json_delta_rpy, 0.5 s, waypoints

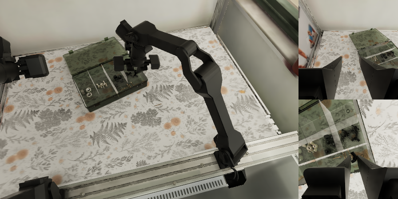R 427 -54 83, 19 13 -97, -4 -99 -14, 10. L 352 300 282, 74 -1 -67, -2 -100 -1, 35. Camera -119 7 716, 52 -12 -84, -23 -97 0

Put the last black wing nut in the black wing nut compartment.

{"right": {"position": {"x": 43.6, "y": 13.3, "z": -1.0}, "rotation": {"roll": -4.7, "pitch": -6.5, "yaw": 19.3}, "grip": 0.00}, "left": {"position": {"x": -0.1, "y": 0.6, "z": -0.6}, "rotation": {"roll": 0.1, "pitch": 0.2, "yaw": 0.1}}}
